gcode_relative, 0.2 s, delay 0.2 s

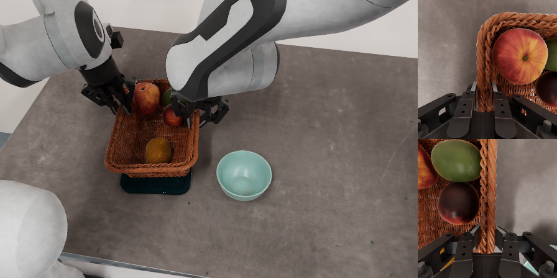R 407 119 104, -4 22 -97, 13 -97 -22, 12. L 429 300 95, 2 -21 -98, 13 -97 21, 18. Camera -113 -1 713, 61 10 -78, 17 -99 0

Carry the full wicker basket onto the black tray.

T1 G91 G1 X-0.2 Y0.3 Z-5.6 A0.0 B0.0 C0.0 S0.1
T2 G91 G1 X-0.2 Y-0.3 Z-5.7 A0.1 B0.0 C-0.1 S0.1
